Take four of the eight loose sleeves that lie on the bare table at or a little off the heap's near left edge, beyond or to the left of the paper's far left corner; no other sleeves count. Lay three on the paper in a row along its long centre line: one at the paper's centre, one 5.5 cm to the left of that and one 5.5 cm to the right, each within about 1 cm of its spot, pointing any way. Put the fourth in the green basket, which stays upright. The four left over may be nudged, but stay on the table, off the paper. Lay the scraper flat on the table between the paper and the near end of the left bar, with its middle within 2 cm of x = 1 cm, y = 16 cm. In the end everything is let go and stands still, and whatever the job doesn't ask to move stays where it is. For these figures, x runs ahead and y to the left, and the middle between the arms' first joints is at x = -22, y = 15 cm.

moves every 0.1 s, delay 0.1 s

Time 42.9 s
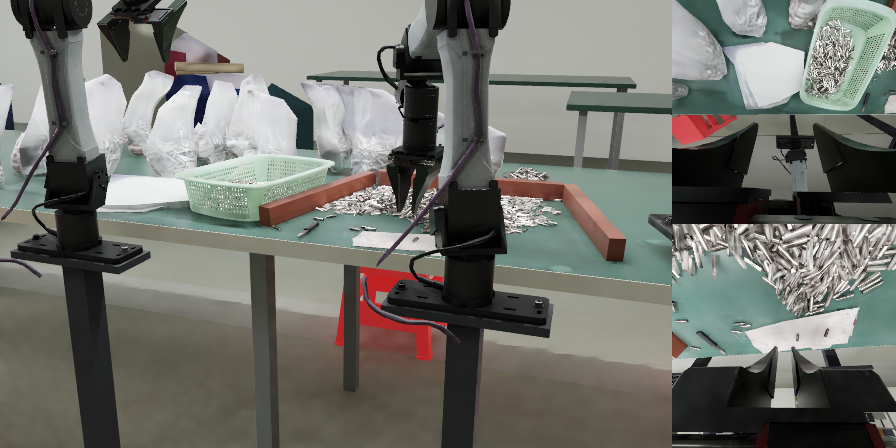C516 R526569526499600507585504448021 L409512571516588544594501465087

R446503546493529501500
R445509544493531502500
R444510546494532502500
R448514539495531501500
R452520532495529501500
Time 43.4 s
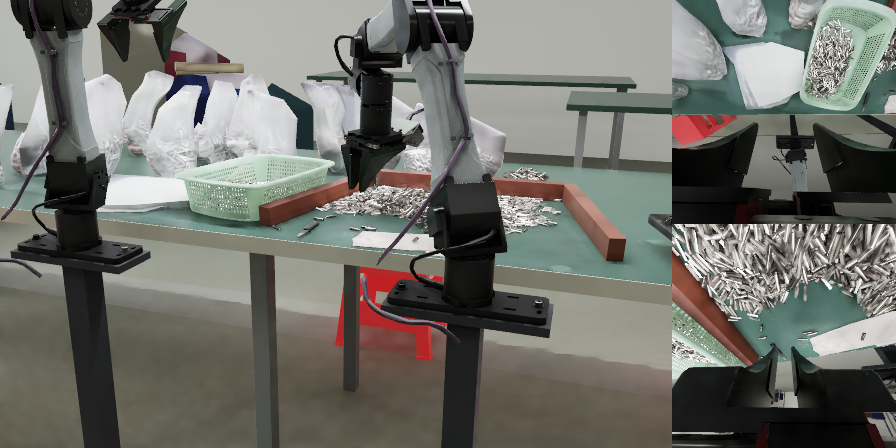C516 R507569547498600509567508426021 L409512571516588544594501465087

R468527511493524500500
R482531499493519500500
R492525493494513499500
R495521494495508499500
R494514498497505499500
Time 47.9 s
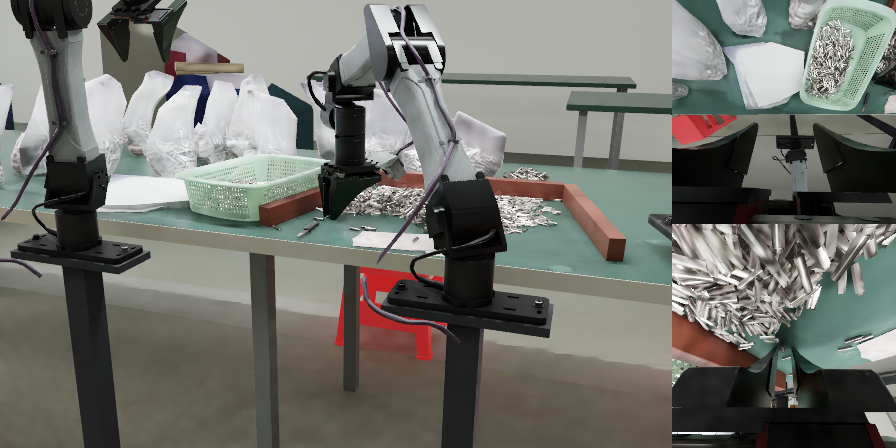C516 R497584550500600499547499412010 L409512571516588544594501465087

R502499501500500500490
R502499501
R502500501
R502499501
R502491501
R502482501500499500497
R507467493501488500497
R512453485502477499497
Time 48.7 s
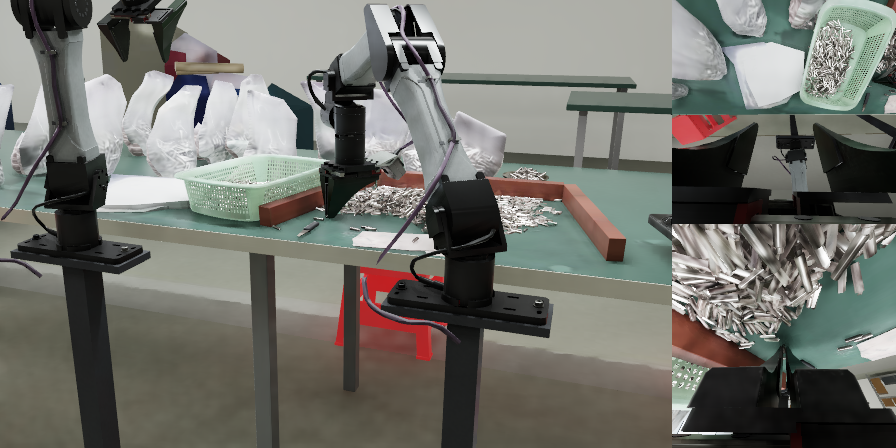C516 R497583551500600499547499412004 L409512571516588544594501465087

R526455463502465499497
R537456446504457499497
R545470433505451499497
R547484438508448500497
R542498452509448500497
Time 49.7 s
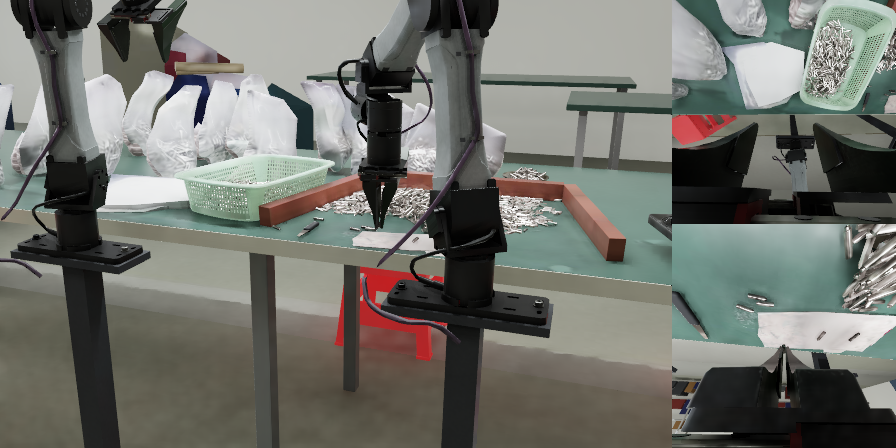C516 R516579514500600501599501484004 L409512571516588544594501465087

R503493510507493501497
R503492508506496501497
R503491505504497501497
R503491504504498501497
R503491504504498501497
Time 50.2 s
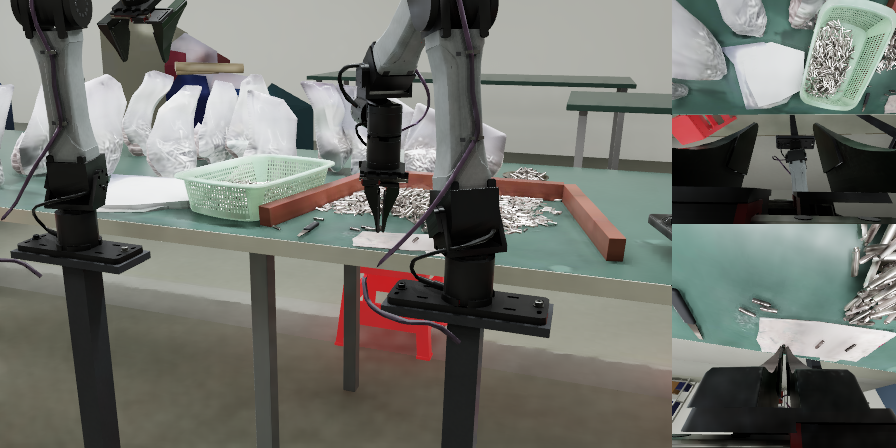C516 R517580516499600504600502491004 L409512571516588544594501465087

R503491504504498501497
R503491504504498501497
R503491504504499501497
R503491504504499501497
R503491504504499501497
R503491504504499501497
R503491504504499501497
R503491504504499501497
R503493503503499501497
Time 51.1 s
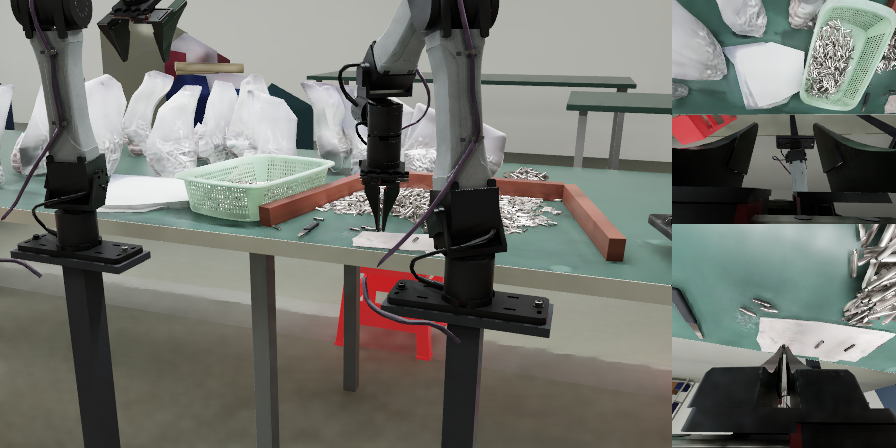C516 R517579516498600506600502492004 L409512571516588544594501465087

R502496501
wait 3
R499503499499499499497
R497505498498498499497
R496506497498498499497
R497509497497498499497
R498512496496499499497
R499515495494499498497
R499517494493499498497
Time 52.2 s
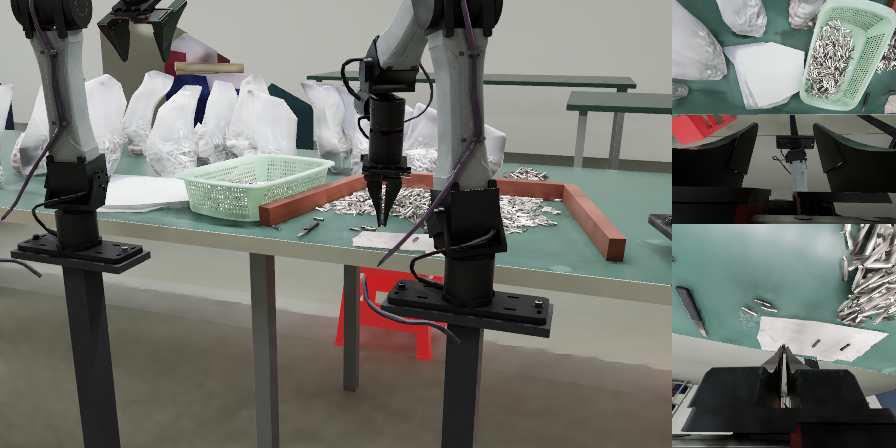C516 R517578517498600508600503492004 L409512571516588544594501465087

R499519493492499498497
R499519493492499498497
R499517494493499498497
R499517493493499498497
R500517493493499498497
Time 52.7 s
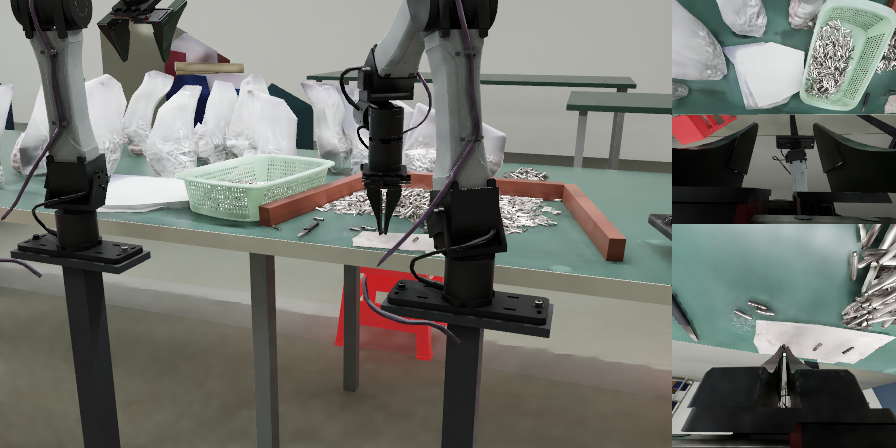C516 R518581516499600503600501492004 L409512571516588544594501465087

R500518493493499498497
R500519492492499497497
R500519491492499497497
R500519491492499497497
R500500500500500500497
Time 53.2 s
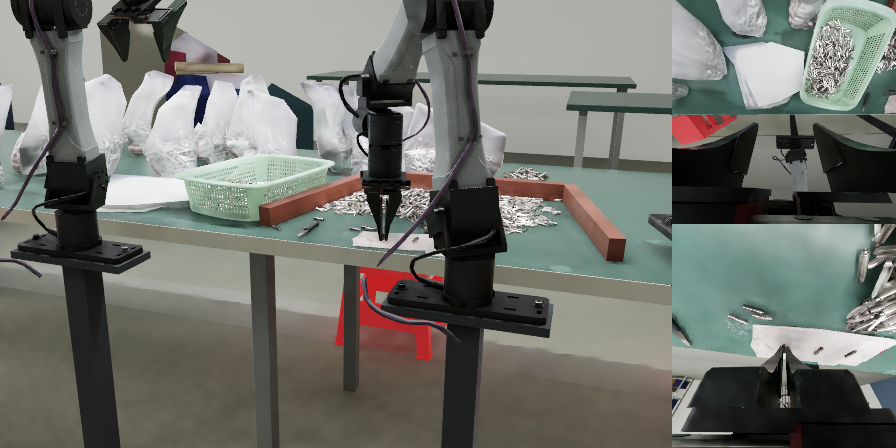C516 R518583515500600500600500492004 L409512571516588544594501465087

hold
R500500500
hold
R498500499500499500517
R498500499500499500517
R499500499500499500513
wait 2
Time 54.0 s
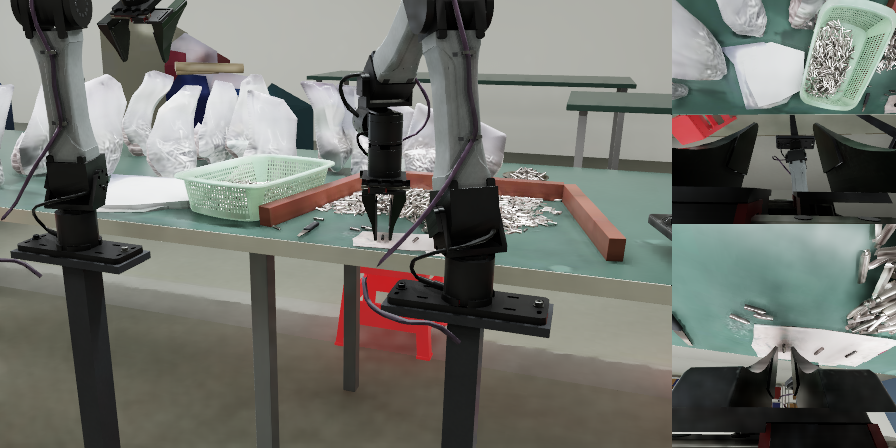C516 R518583515499600500600501493020 L409512571516588544594501465087

hold
R499494498
R499488499500498499500
R498476502501488500500
R497465504502477500500
R487461519504465500500
R478462529506457500500
R470476536505452500500
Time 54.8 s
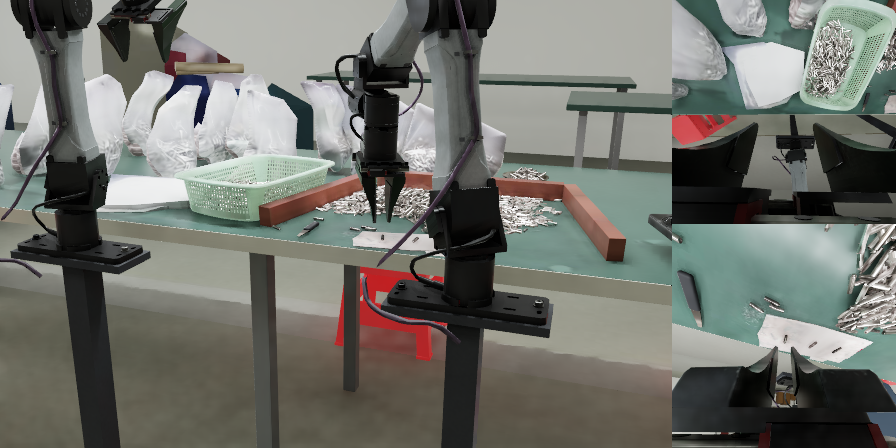C516 R515574520497600507599502514020 L409512571516588544594501465087

R468494535503450498500
R473517524500451496500
R477528514500453496500
R486527506501462498500
R490525504502470500500
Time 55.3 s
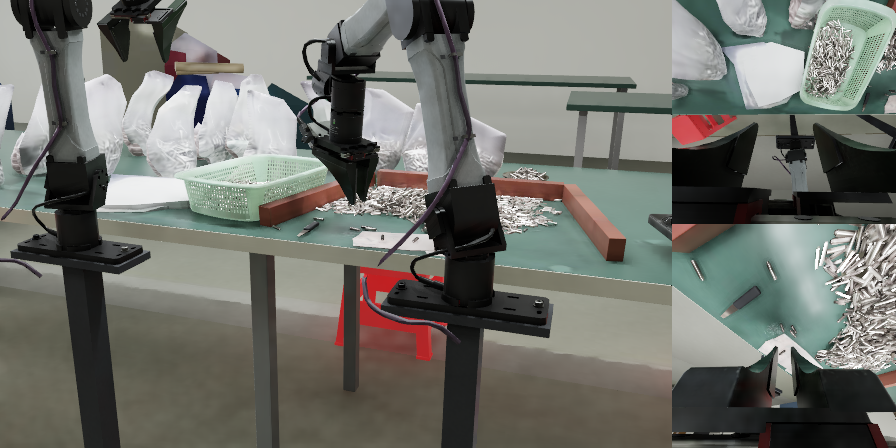C516 R505572531493599512572496569020 L409512571516588544594501465087

R494522501500481501500
R494515502499489501500
R492508504500494502500
R492507503499496502500
R492507501499497502500
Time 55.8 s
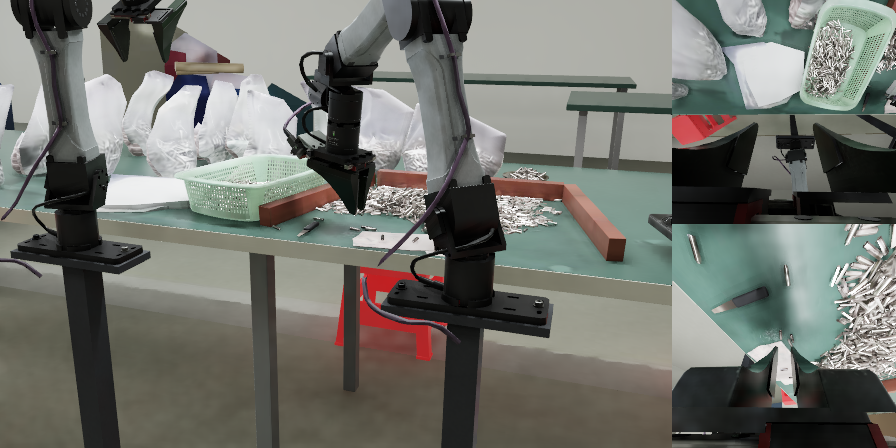C516 R506575531492599512561495579020 L409512571516588544594501465087

R492508500498498502500
R493508500
R493507500
R493507500
R493508500
R493507500
R493507500
R493507500
R493507500
R493507500
R494507500
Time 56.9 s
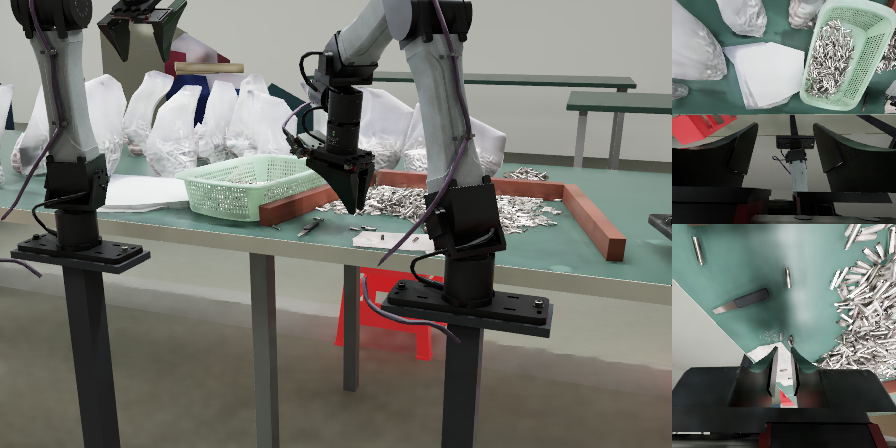C516 R505576531491599512560496580020 L409512571516588544594501465087

R495506501
R496504502
R497501502
R497501502
R498501502
R498501502
R498501502
R498501502
R498501502
R498504502500498499500
R497506501499497499500
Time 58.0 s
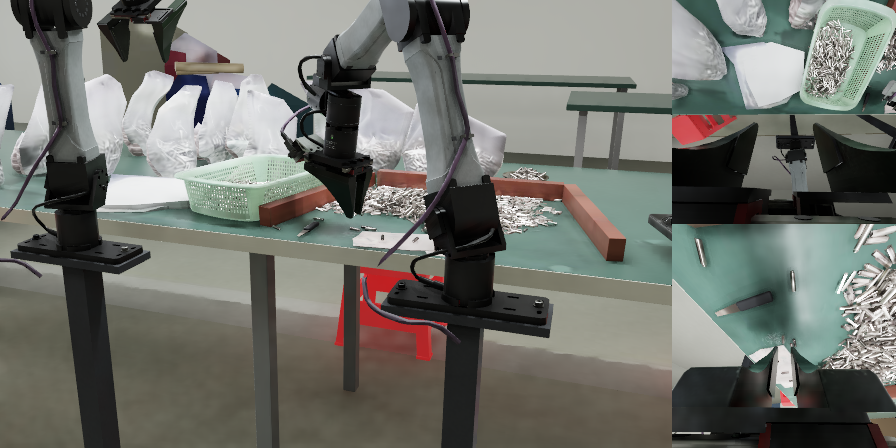C516 R504577530491599510560497580020 L409512571516588544594501465087

R497508501499496499500
R498506501500496499500
R499506501500497499500
R500506500499498499500
R501509499497499498500
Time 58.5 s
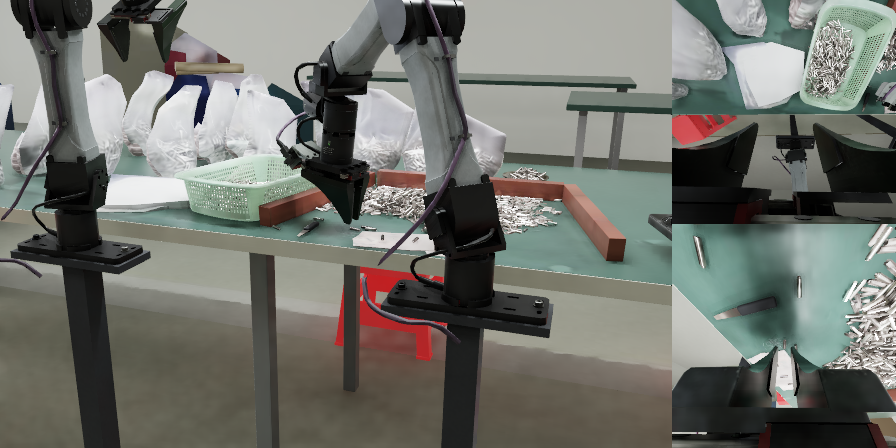C516 R503580530491599509556498583020 L409512571516588544594501465087

R502510498497500498500
R502509498497500498500
R501507499
R501505499499500499500
R502506499498500499500
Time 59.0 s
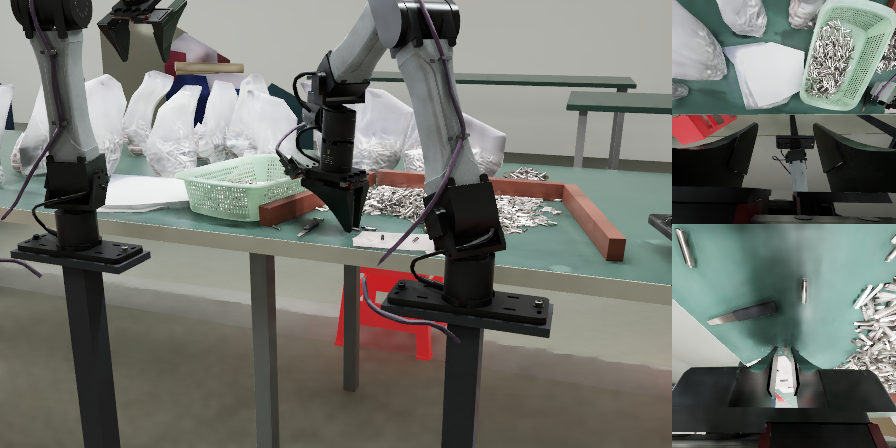C516 R503584530493600506556500583020 L409512571516588544594501465087

R502508497497500498500
R500500500500500500500
hold
R500499500
R501498499
R501498499
R501498499
R501497500500500500480
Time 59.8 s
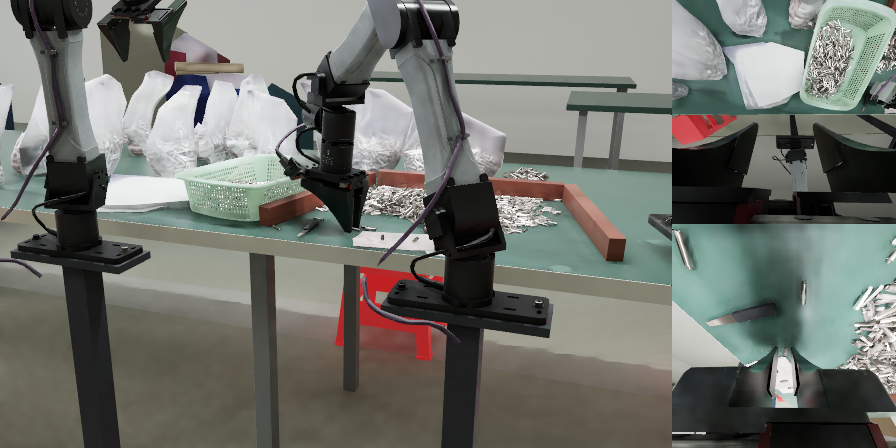C516 R503584530493600505556500583020 L409512571516588544594501465087

R501498499500500500480
R501498499500500500492
R501498499
R501498499
R501498499
R500488500501500501497
R499478500502500502497
R492459505505501507497
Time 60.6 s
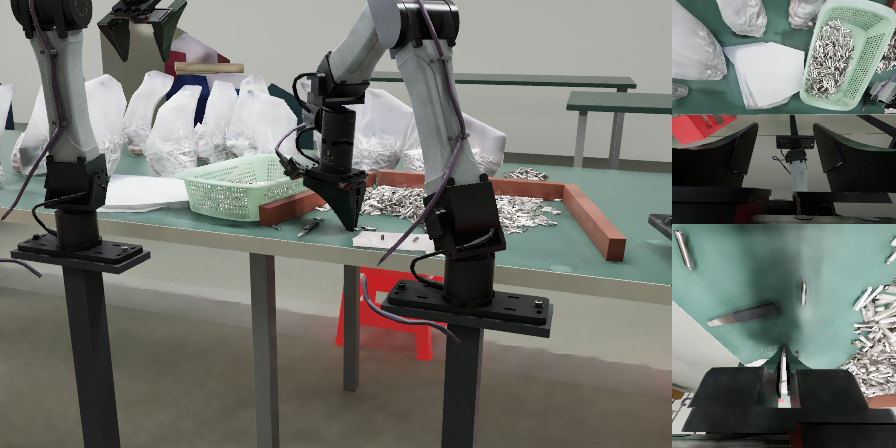C516 R503584530492600505556500583004 L409512571516588544594501465087

R484440510508502511497
R467429521511503515497
R453426528513503517497
R440441532512504519497
R435458531510505519497
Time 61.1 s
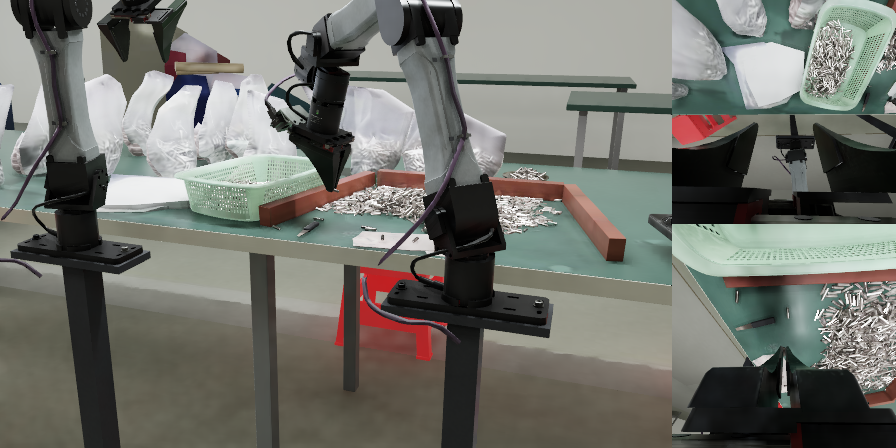C516 R489561542474594523556495583004 L409512571516588544594501465087

R433480534507506519497
R431494538506506518497
R428499544509506519497
R424497549511506520497
R434508544511506519497
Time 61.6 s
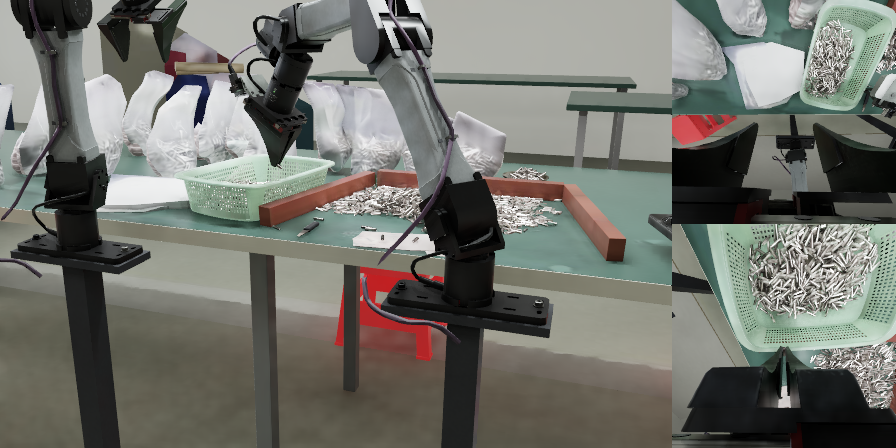C516 R463559556458585532558498581004 L409512571516588544594501465087

R445519539511506517497
R467525526507505512497
R481526518505505509497
R490517512503504506497
R493508509502503505497
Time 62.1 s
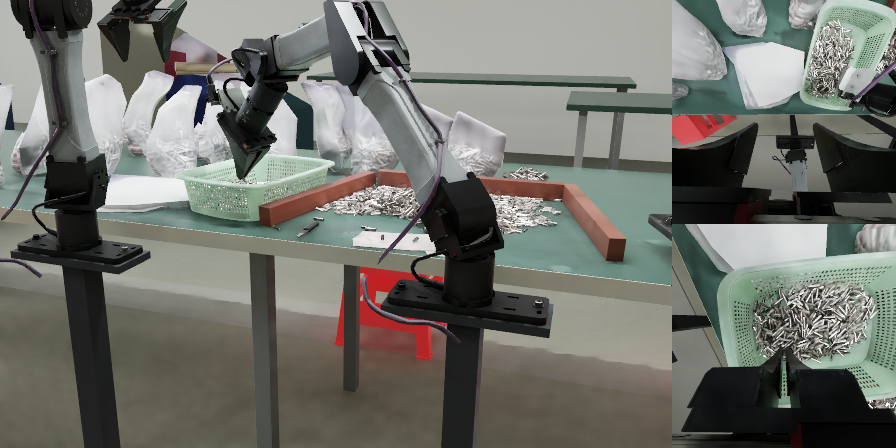C516 R451568563450577539561499580004 L409512571516588544594501465087

R494501509503503505497
R495500507502503504497
R497501506501502503497
R498501504501502503497
R497502504501502503497
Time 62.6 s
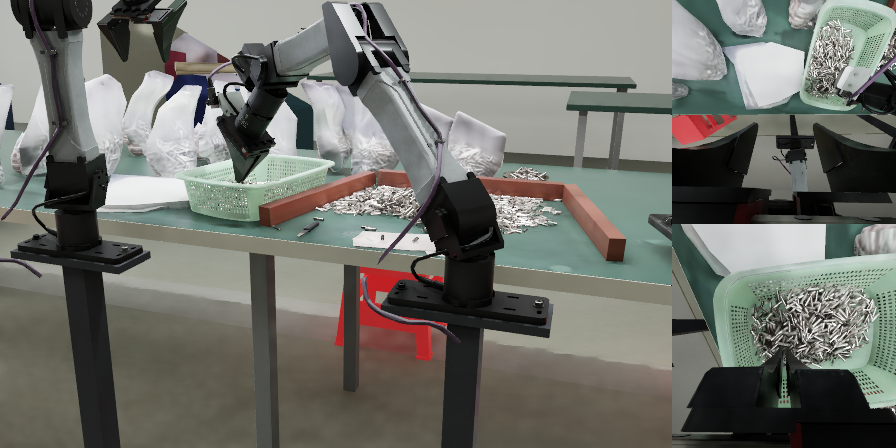C516 R450568564449576541561499579004 L409512571516588544594501465087

R498502504500502503497
R498501504500502503497
R498501504500502503497
R498501504500502502497
R498501504500503502497
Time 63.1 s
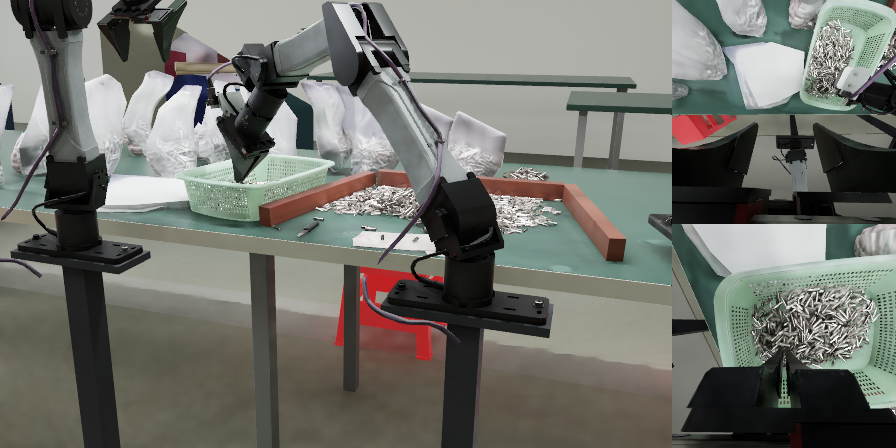C516 R449568564448575541561499579004 L409512571516588544594501465087

R499501504501502502497
R499501504
R499502504
R499502503
R500503503
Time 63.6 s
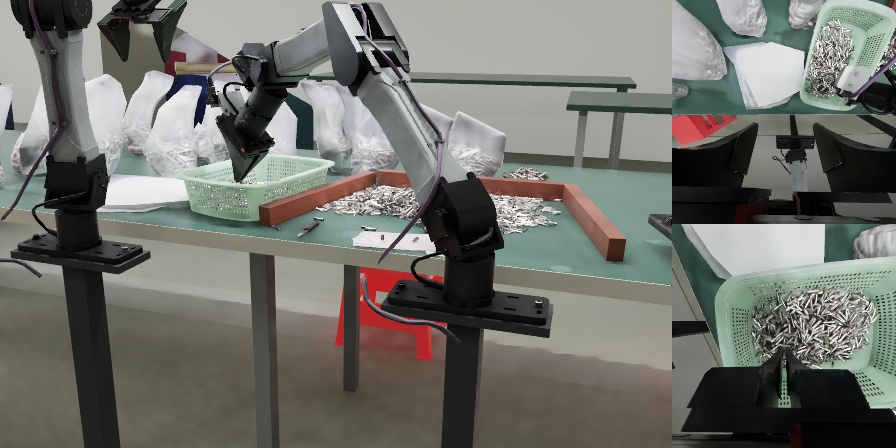C516 R449568565448575541561499579004 L409512571516588544594501465087

R500503503
R500502503
R500503503
R500503502
R500503502
R500503502
R500502502
R500502503
R500501502
R500501502
R500501502
R500501502500502501519
R500501502500502501519
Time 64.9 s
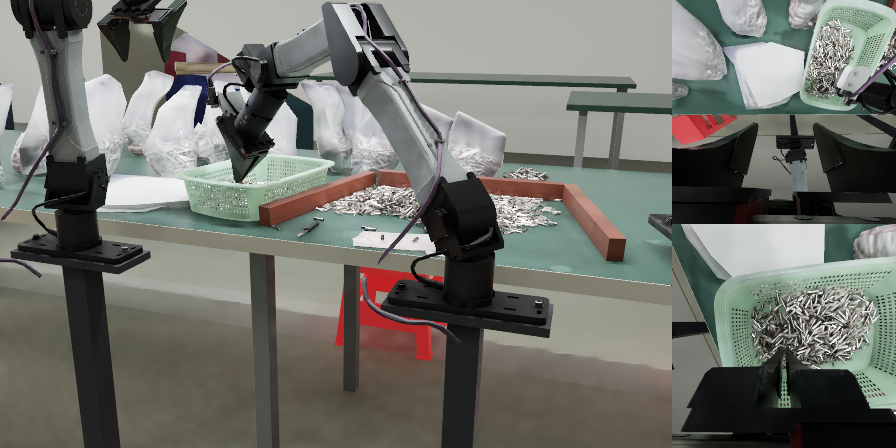C516 R449568565448575541561499579007 L409512571516588544594501465087

R500501502500502501515
R500501502
R501501502
R501501502
R500501502
R501492502
R501483502
R510470495500503500500
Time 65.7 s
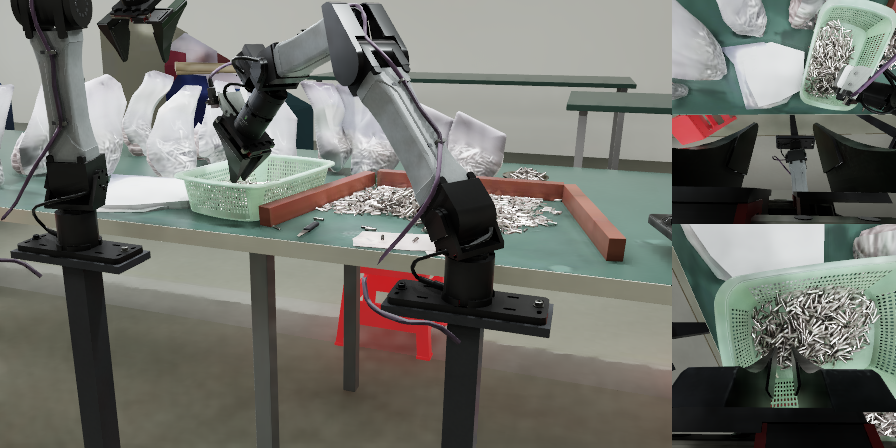C516 R449568565448575541562500579022 L409512571516588544594501465087

R519457489499505500500
R540457475496514499500
R557453463496523498500
R569456456494533497511
R575463460494540496511
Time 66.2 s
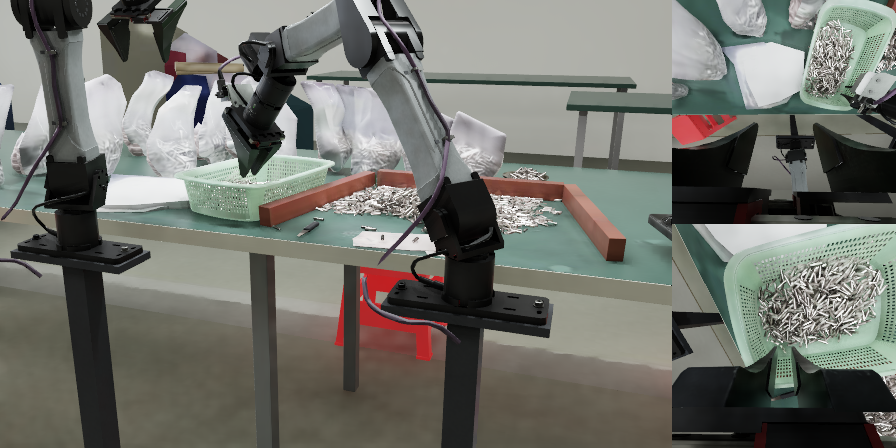C516 R460560552455580540571505570026 L409512571516588544594501465087

R578472463492545494516
R581480461490548492509
R576482462490549492515
R571483463490548491510
R560484469491544492515
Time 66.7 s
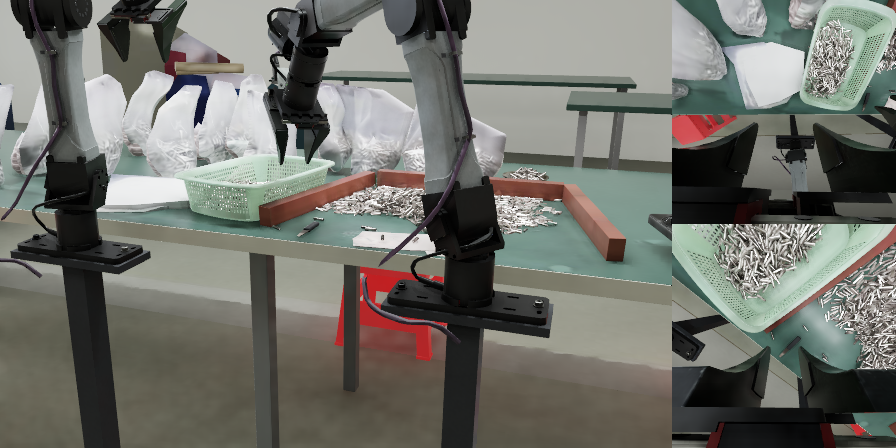C516 R480554539479587545595506532048 L409512571516588544594501465087

R551487474491541491509
R539489482494530492506
R528487489498520494500
R521485497501512496500
R517485500502508496500
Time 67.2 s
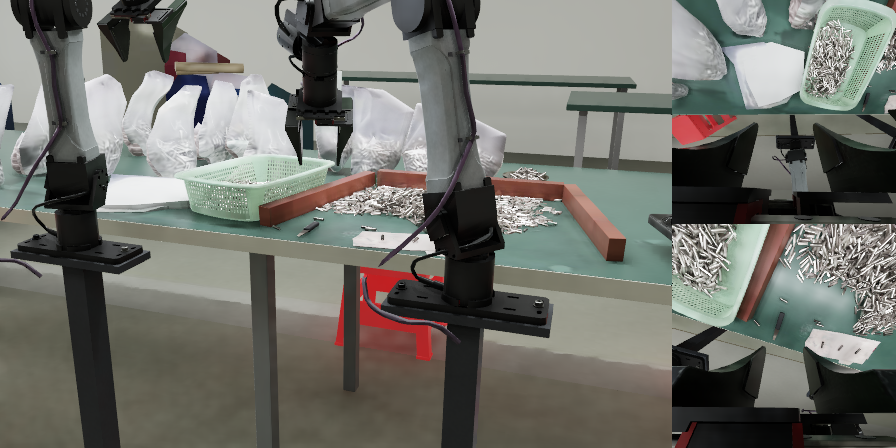C516 R491554532499592539600502498060 L409512571516588544594501465087

R516485501503506496500
R515485502504505496500
R514486502504505496500
R514486501503505496500
R514486501503505496500
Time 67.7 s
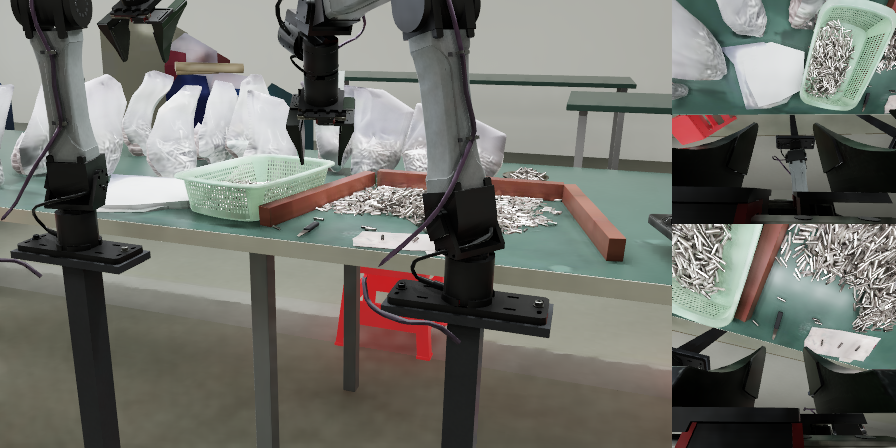C516 R492553532500592538600502495060 L409512571516588544594501465087

R514486501503504497500
R514486502503504497500
R514486502503504496500
R514486501503504496500
R513486501503504497500
